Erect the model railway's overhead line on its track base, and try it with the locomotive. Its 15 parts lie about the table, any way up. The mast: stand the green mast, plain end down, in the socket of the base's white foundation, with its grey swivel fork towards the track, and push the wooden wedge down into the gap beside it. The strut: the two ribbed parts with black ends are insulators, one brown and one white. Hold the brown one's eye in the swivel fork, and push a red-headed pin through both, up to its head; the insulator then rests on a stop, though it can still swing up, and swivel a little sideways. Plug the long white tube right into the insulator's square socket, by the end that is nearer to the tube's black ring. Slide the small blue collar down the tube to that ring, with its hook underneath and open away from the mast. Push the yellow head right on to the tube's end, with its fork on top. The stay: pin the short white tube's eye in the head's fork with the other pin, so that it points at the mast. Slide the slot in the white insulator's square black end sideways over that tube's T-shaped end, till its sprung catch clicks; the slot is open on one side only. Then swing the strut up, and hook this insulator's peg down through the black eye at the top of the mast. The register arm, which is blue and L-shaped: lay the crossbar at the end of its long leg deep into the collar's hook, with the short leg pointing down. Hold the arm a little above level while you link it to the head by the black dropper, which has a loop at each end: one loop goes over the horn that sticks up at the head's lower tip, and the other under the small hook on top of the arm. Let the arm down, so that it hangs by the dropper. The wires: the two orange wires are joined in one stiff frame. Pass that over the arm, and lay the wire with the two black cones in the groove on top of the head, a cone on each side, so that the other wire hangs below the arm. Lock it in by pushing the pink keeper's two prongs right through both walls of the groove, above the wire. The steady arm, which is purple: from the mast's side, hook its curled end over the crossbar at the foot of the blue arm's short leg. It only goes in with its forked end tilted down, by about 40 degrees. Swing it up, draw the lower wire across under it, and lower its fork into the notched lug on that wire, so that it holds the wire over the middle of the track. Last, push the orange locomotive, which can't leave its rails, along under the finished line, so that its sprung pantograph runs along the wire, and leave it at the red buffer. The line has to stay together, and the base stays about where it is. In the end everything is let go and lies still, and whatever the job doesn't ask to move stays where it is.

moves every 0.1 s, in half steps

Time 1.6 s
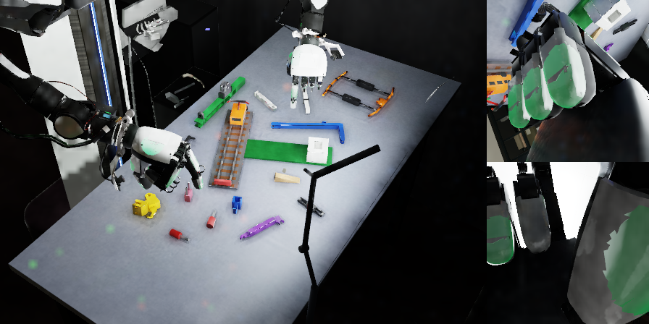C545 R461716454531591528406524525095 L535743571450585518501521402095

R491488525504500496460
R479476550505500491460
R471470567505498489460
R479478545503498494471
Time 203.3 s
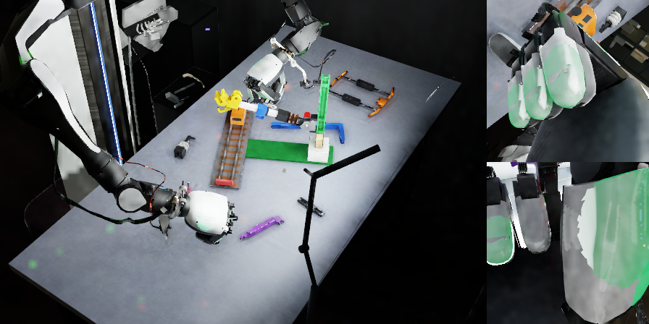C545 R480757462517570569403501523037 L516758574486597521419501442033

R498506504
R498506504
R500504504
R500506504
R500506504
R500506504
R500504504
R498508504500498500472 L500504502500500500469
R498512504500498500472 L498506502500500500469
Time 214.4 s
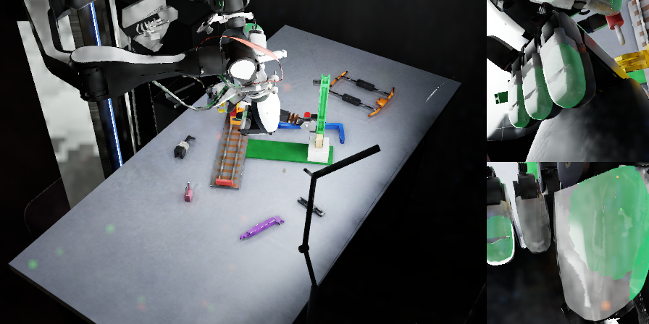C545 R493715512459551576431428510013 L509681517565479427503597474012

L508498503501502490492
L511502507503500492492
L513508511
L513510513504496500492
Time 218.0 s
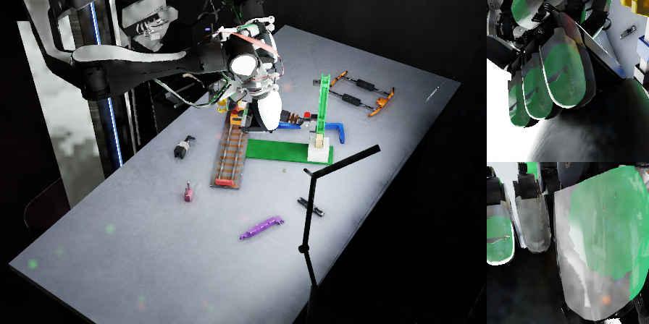C545 R494714513461552576431429513013 L497682524485444418538573443012

L486502522498532482492
L482504522500536480492
L478510522501540474492
L476510525501544470492
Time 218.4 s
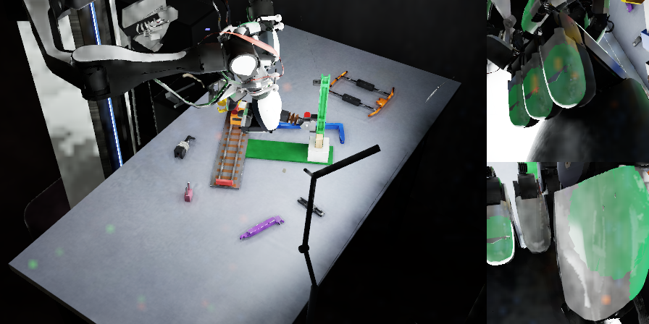C545 R494714513461552576431429513013 L495682528461446425533567434012

L482508522499540474492
L486506518496536480492
L486506518496536482492
L486504516497536486492
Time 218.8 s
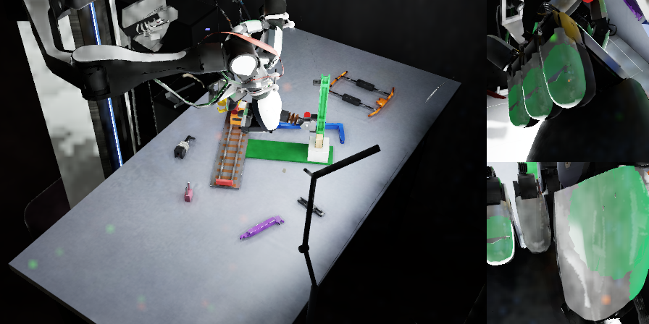C545 R494714513461552576431429513013 L492684533437452439526561425012

L483506512496538484492
L481508510498538484492
L479508508498538484492
L477508509496540484492
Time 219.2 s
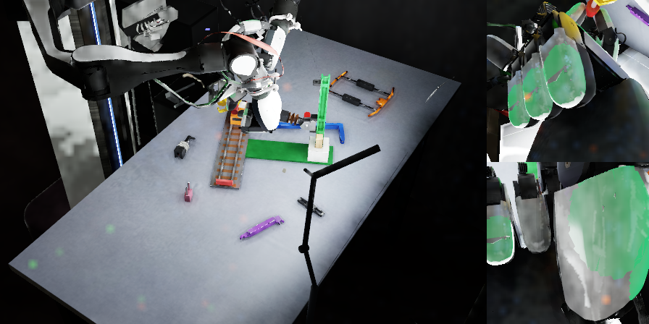C545 R494714513461552576431429513013 L489685536419460457514558420012

L475508507497540486492
L472508505499540486492
L470510505499540486492
L470510505499540486492
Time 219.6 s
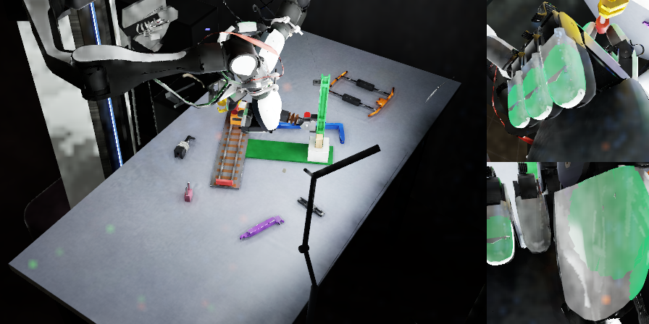C545 R494714513461552576431429513013 L485687538407469480499556417012

L471510507499540486492
L471510507499540486492
L471512509500540486492
L471512509500540486492
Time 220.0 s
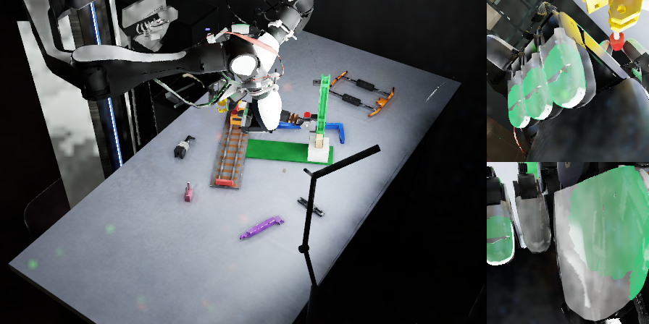C545 R494714513461552576431429513013 L481689541402479504484556419012

L471512511500542484492
L473512511500540486492
L481506506499526492492
L485506506501524494492
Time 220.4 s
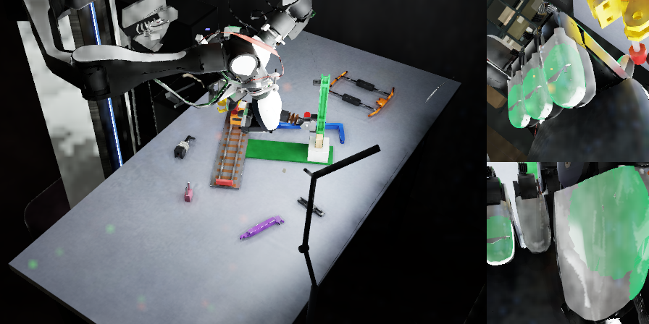C545 R494714513461552576431429513013 L477691543404487525472558423012

L487506509501524492492
L489508509501524490492
L488504503499516494492
L490504505502518496492
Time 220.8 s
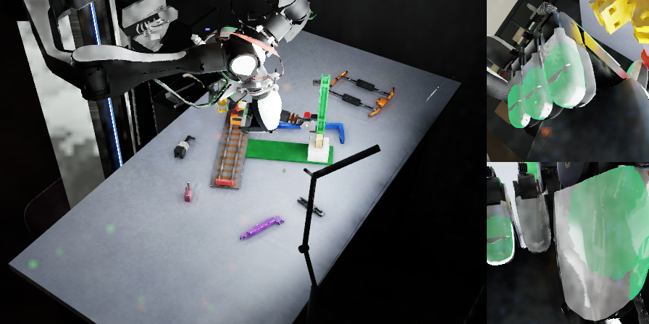C545 R494714513461552576431429513013 L476693545408492537466559427012

L493506509501520494492
L491508511501524492492
L491504507501518494492
L492500501502510498492
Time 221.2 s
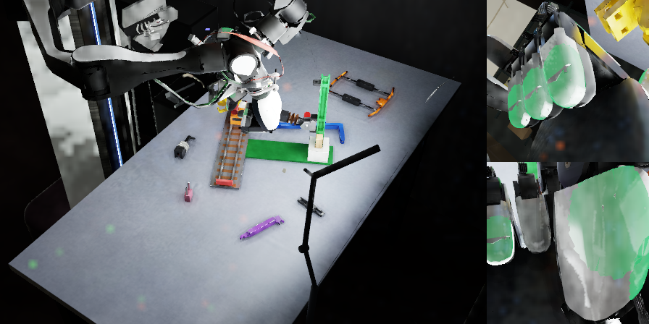C545 R494714513461552576431429513013 L475694547412495548460561432012

L496500498
hold
hold
hold
R500500502494502501500
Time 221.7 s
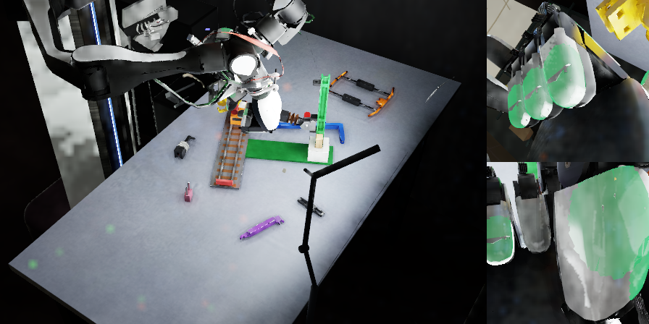C545 R494715513462552576432429515013 L475694546413495549459561433012

R498500502488502501500
R497500506488502499500
R497498510488502499500
R497498508492500501500
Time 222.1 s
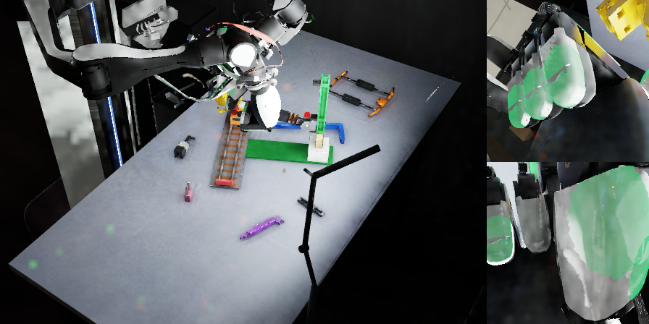C545 R494715513463558572432430522013 L475694546413495549459561433012

R498498504
hold
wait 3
R500502502502502500500
R498504504504504500500
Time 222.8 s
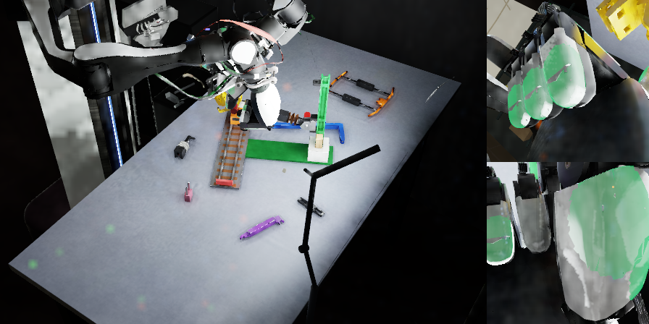C545 R494714514463559572432430522012 L475694546413495549459561433012

R499504506
R501502508
R501500508
R501500508
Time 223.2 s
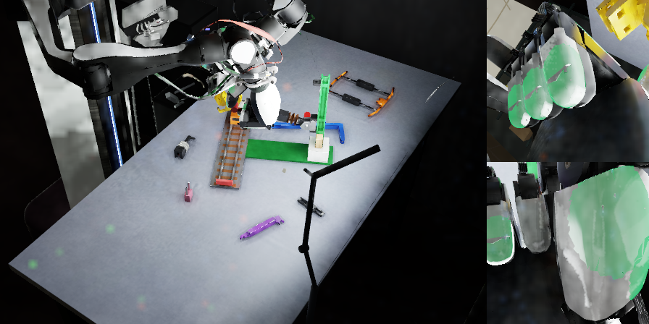C545 R494714515464558573432430523012 L475694546413495549459561433012

R501500506
R500502504
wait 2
R500500504
R501500506
R501500506
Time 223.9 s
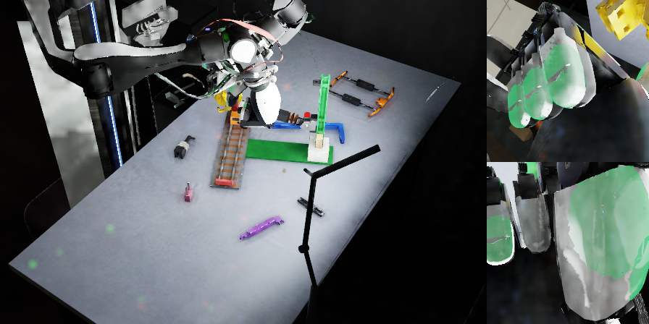C545 R494714516464558574432430522012 L475694546413495549459561433012

R501500506
hold
hold
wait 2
L504502500500484504492
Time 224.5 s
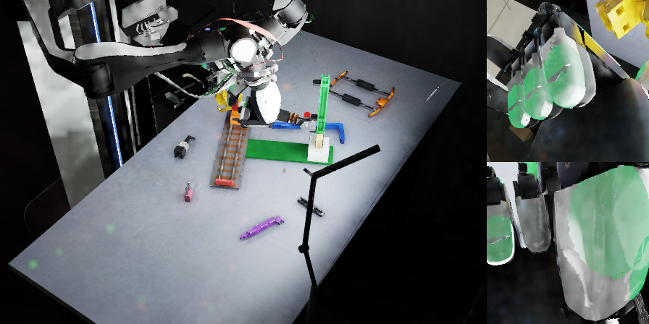C545 R494714517464558573432430522012 L475694546412495548460561432012

L506504499501468508492
L512506503503460510492
L517506506503458508492
L519502504501458508492
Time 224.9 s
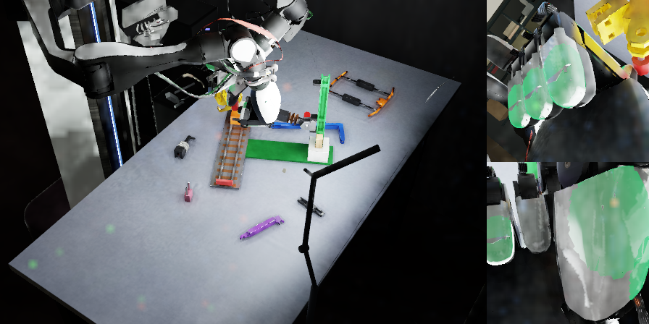C545 R494714517464558573432430522012 L476694545404489526473561425012

L518500502501458510492
L520500502501456510492
L521500504501456510492
L521496504501458510492
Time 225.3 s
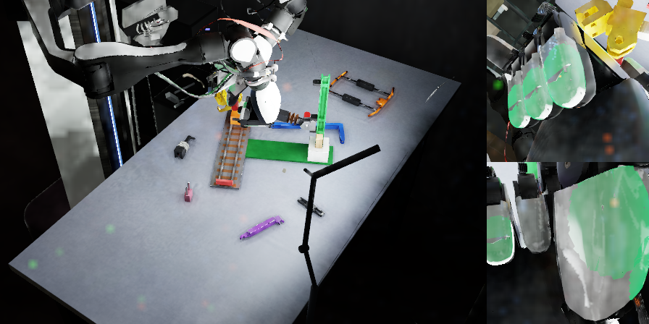C545 R494714517464558573432430522012 L478694544402482500489560421012

L521496504501458510492
L520496500499458510492
L520494500499456510492
L520494500501456510492
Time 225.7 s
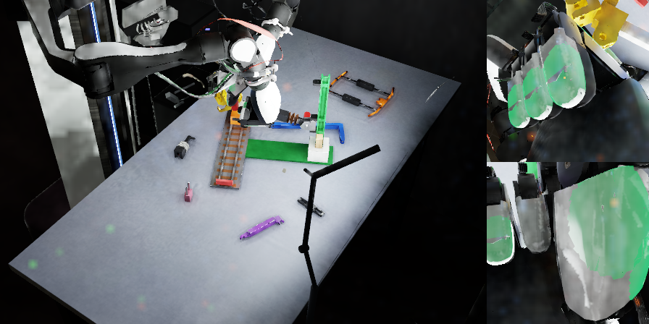C545 R494714517464558573432430522012 L481693543407475475506559420012

L520494500501458510492
L520494498501458508492
L519496494501458508492
L517498492501458508492
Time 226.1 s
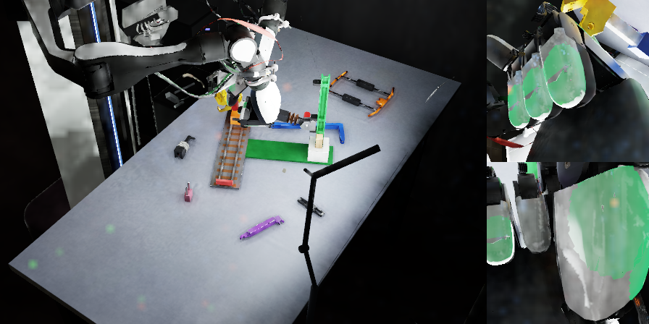C545 R494714517464558573432430522012 L484692541418469451523560424012

L517500490503458508492
L517502486505458508493
L518504484505458508493
L522508482505458506493
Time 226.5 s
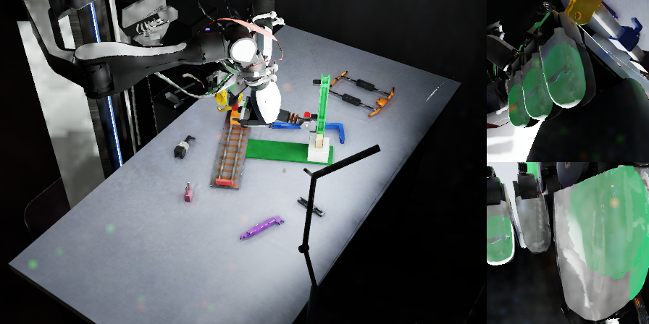C545 R494714517464558573432430522012 L487693537436467431539564433012

L526510481507458505493
L532508480507460505493
L536508480506462503493
L538514480504462504493
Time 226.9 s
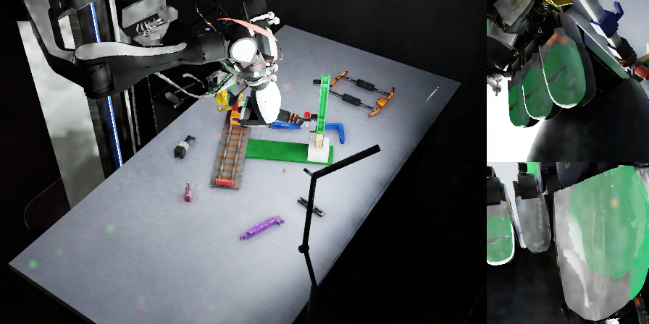C545 R494714517464558573432430522012 L494694533459466415553567448012

L523508488508476503493
L525506485511476507493
L534500480510466517493
L548504477512456519493
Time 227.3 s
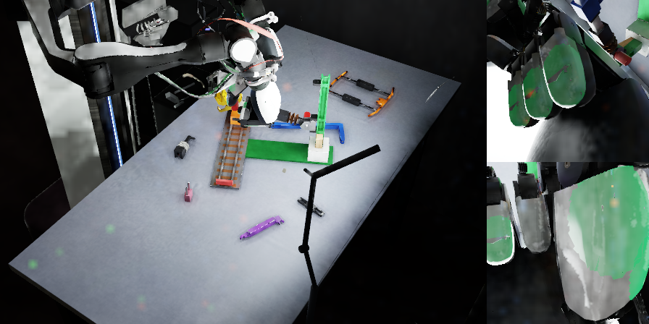C545 R494714517464558573432430522012 L500696531476471407560571463012

L542510479514458521493
L528514483516466516493
L516514482516472520493
L506516481518476522493
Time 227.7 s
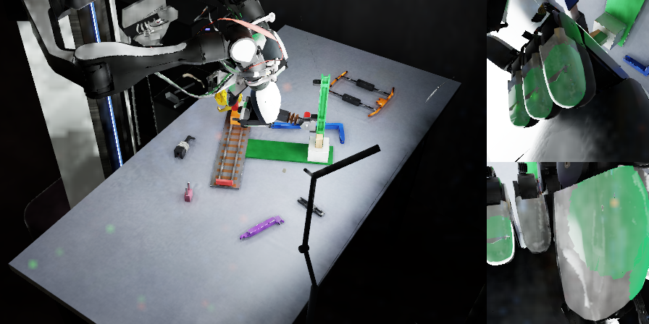C545 R494714517464558573432430522012 L507699529503481402556581486012

L492518485514484519493
L483520490509494511493
L479520494507498507493
L484518498507498505493
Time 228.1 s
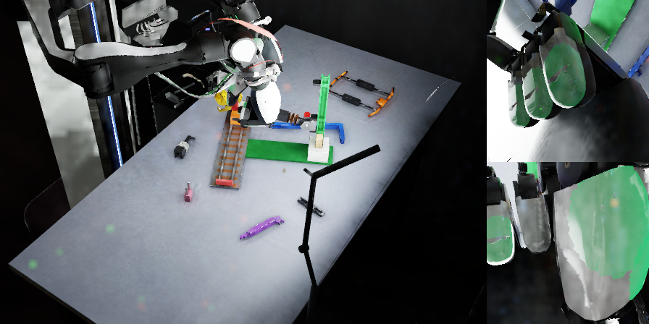C545 R494714517464558573432430522012 L506702527510487401551586494012

L486518500507498505493
L488516499505500506493
L486516500505500506493
L488514499505498506493
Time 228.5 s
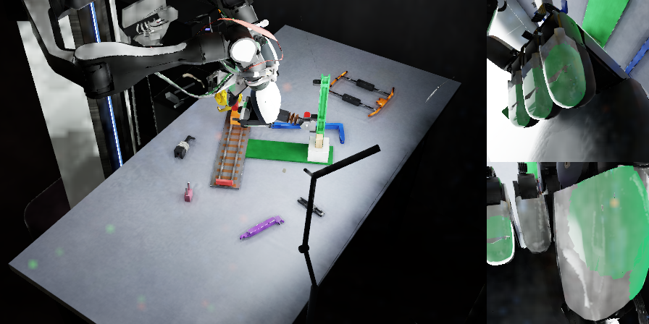C545 R494714517464558573432430522012 L504705527512490401548588497012

L492510499
L494506499
L496502500
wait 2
L496506502
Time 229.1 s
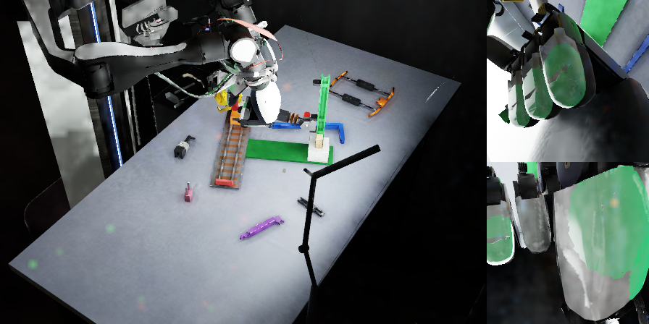C545 R494714517464558573432430522012 L504706527513491401547588498012

L494512505498500500493
L492516505498500498493
L490514505
L492508503
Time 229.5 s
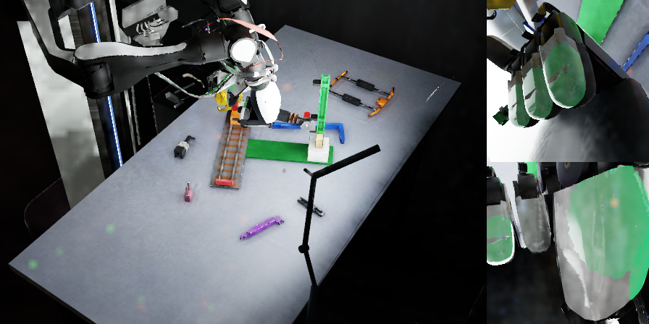C545 R494714517464558573432430522012 L503708528514490401547588498012

L496502500
hold
hold
L498500500498498500493
L496500502
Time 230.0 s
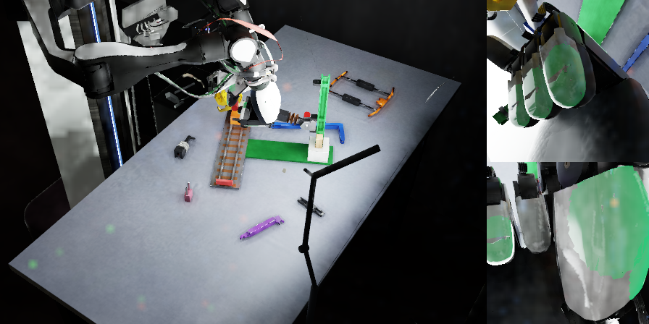C545 R494714517464558573432430522012 L503708528514489402547588497012

L494502503
L498500500
L498504500
L496510498
